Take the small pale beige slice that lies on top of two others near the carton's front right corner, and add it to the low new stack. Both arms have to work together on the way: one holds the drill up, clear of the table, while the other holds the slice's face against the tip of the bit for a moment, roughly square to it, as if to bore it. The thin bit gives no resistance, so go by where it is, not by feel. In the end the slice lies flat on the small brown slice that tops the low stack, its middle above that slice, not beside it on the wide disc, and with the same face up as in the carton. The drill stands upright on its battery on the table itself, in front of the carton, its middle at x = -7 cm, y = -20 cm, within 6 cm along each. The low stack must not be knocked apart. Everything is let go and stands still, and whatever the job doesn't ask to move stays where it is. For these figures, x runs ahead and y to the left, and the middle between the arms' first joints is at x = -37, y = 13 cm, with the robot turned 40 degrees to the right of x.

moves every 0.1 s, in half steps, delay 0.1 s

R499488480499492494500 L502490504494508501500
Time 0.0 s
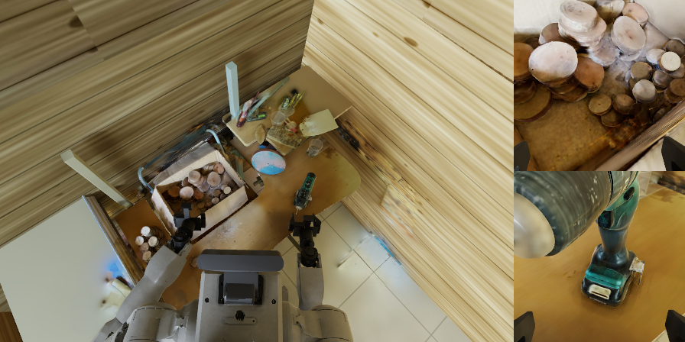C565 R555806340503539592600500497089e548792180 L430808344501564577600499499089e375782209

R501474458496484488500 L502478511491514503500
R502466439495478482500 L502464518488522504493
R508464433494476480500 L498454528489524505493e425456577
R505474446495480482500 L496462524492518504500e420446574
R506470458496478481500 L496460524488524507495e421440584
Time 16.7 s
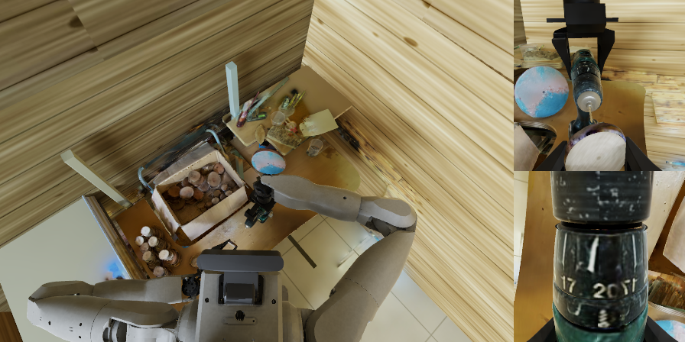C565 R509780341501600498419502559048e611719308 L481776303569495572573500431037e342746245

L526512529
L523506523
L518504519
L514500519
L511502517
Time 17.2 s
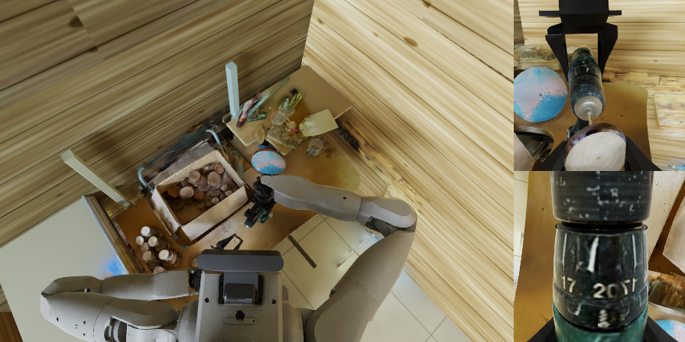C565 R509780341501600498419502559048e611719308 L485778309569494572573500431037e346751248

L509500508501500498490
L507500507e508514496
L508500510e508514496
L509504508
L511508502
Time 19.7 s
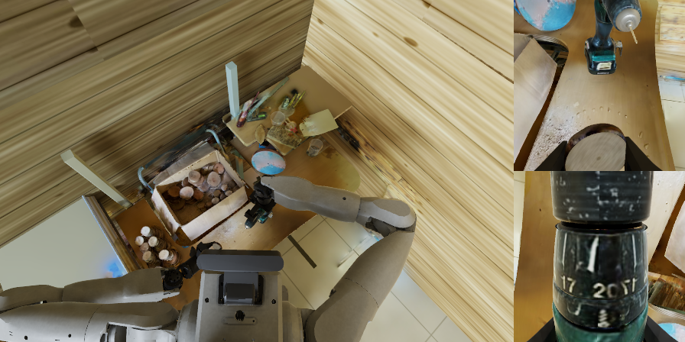C565 R510784341501600498420502560048e611721307 L460785301562549561572496431037e332717237

R498526499 L441504499475500527490
R497524498 L442504497473500526490
R497522498e496526495 L442506500475500527490
R498520496e497528493 L442506500475500527490
R498520496 L449510497473500526490
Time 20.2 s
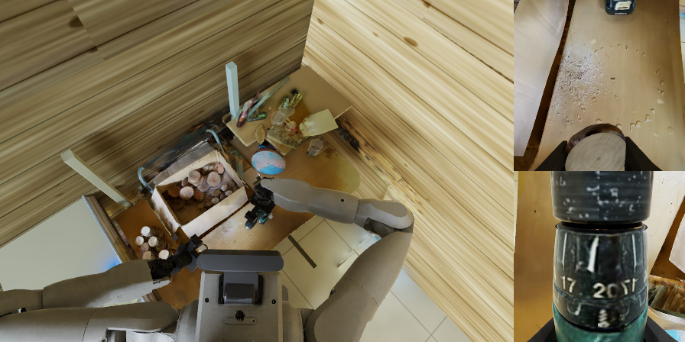C565 R509789342500600499420501560048e611723307 L446789299547576544573495431037e330704234

R499518494 L453514495473500526490
R498514496 L461522494473500526490
R498512496 L467528492473500526490
R498512496 L477536492473500526490
R497512498 L483540489475502524490
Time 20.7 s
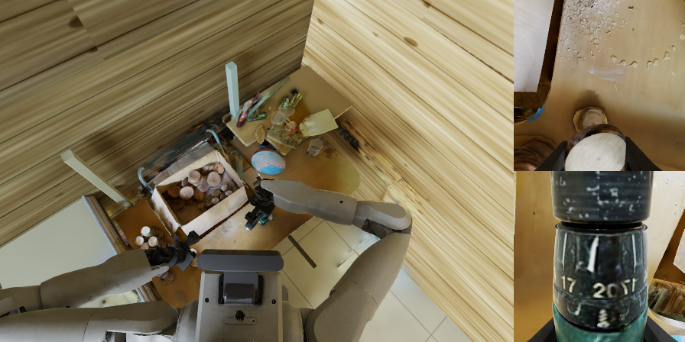C565 R510792341501600498420502560048e611726306 L435796295526594521574494433037e330707238

R497512498 L491542489474502521490
R498510496 L494536491478500519490
R498508496e498518496 L497526498486502514490
R498510496e498518496 L502522501494502506490
R496510495 L497520505
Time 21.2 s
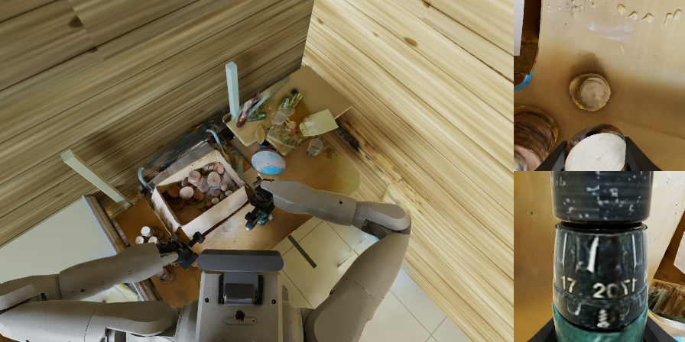C565 R510792342501600499420501560048e611727306 L434805291513599503574492433037e333719245

R499510494 L496518514499500504490
R499512494 L496518509
R499512494 L500512507
R499512494 L499510512
R499512494 L498514503499500502490
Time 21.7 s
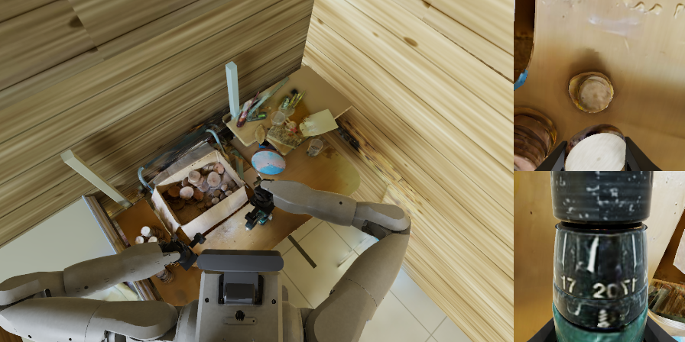C565 R510792342501600499420501560048e611728306 L433808292511599503574494433037e333720247

R497512493 L499512502
R499512494 L500506500
R499512494
R499510494
R499506497
R499506497
R499506497
R499506497
R499504497
R499504497 L502522497
L502544497
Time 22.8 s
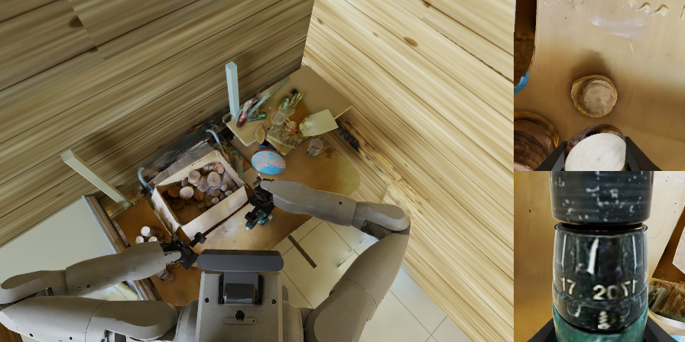C565 R510792342501600499420501560048e610728306 L433811293510599503574494433037e334722248

L504556493
L507550490
L507540493
L505528496
L504524498
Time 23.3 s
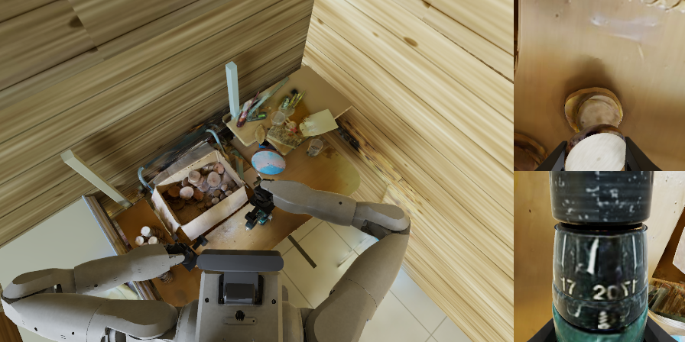C565 R510792342501600499420501560048e610728306 L433822292510599503574494433037e335727250

L502522497
L501520498e505504515
L502516497e503502514
L503510507
L503508521
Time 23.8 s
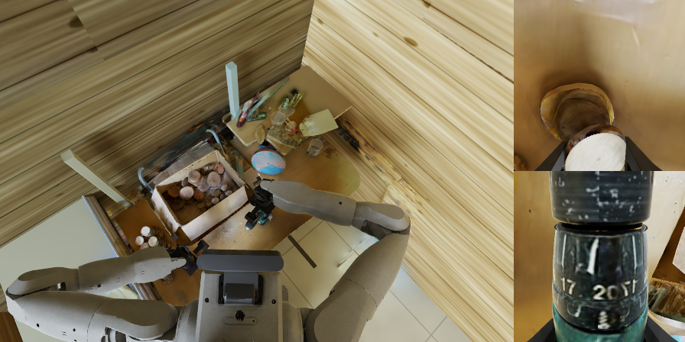C565 R510792342501600499420501560048e610728306 L434827289510599501574493433037e336728251

L501514510
L502510504
L503504502
hold
hold
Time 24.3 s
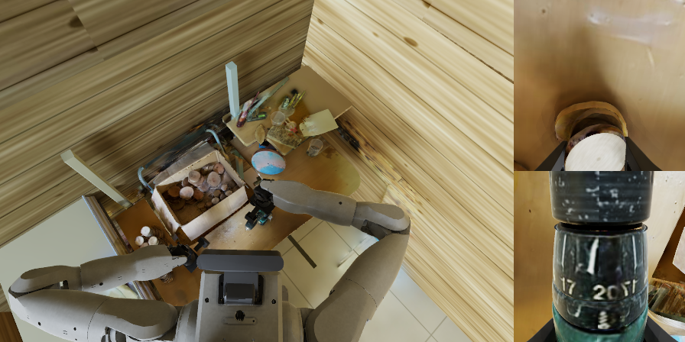C565 R510792342501600499420501560048e610728306 L434828292510599502574494433037e337729252

hold
R498502499500500500533 L500500500500500500515
R498502499500500500533 L500500500500500500515
R502502497498500499528 L500500500500500500513
R509498497498500496508
R509496501
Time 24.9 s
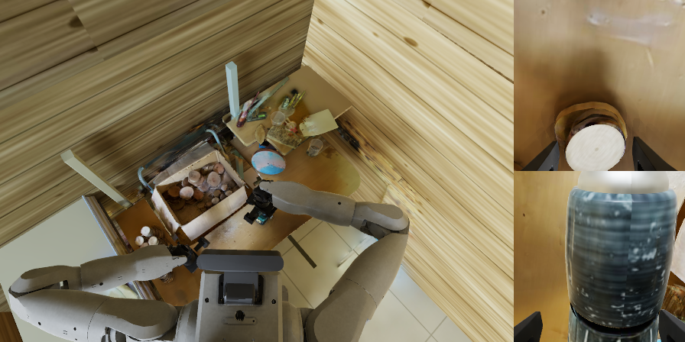C565 R508793342500600500419500559078e610728306 L434828292510599502574494433050e337729252

R504496501
R502498501
hold
hold
R502496501 L500494500
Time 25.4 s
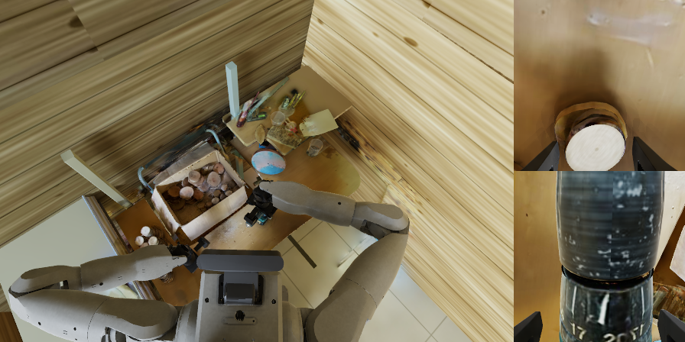C565 R508793341500600499419501559078e610728306 L434828292510599502574494433050e336729252

R502496501 L500488500
R502476501 L499468502
R500458500 L500450500
R499434504 L497430505
R500422507 L496420509
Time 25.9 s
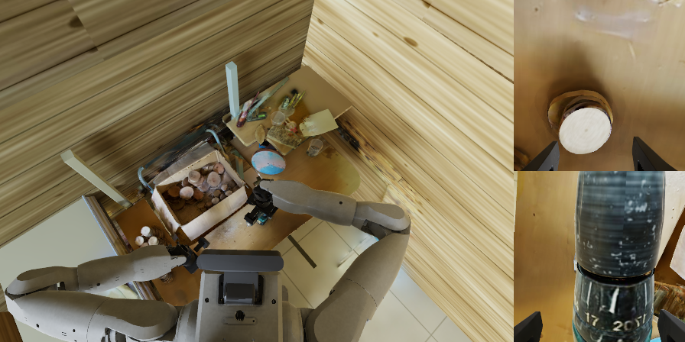C565 R509785341500600498419501558078e611725307 L435818290511599501574492433050e335725251

R499428504 L497428505
R499438504 L497438505
R501458503e504456508 L496456502
R502472501e504458508 L495470504
R503482507 L498486503
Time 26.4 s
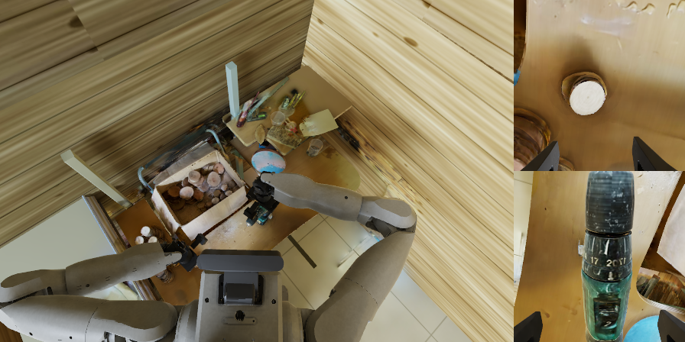C565 R509774341501600498419502558078e611719308 L435807291511599502574493433050e334720249

R500488507 L497494505
hold
hold
hold
hold
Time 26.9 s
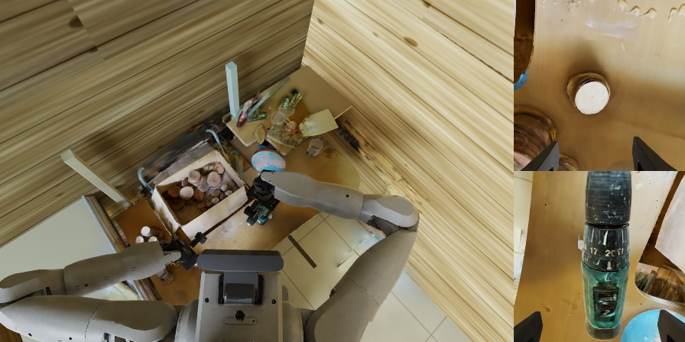C565 R509773342501600499419501559078e611716309 L434806292511599502574494433050e333719249

hold
hold
hold
hold
hold
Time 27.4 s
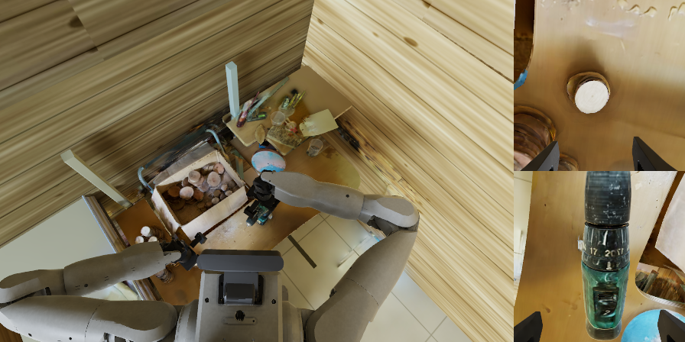C565 R509773342501600499419501559078e611716308 L434806291511599502574494433050e333719249

hold
hold
hold
hold
hold
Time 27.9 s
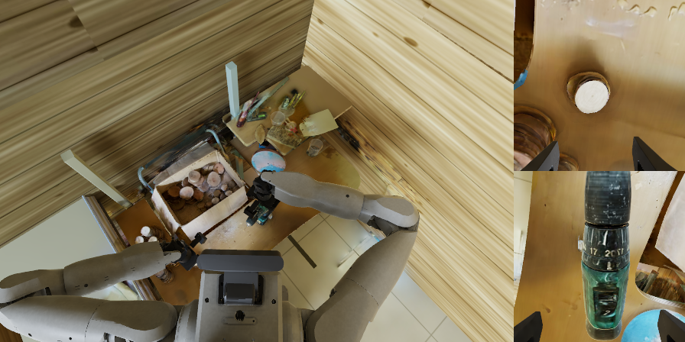C565 R509773342501600499419501559078e611716308 L434806291511599502574494433050e333719249

done
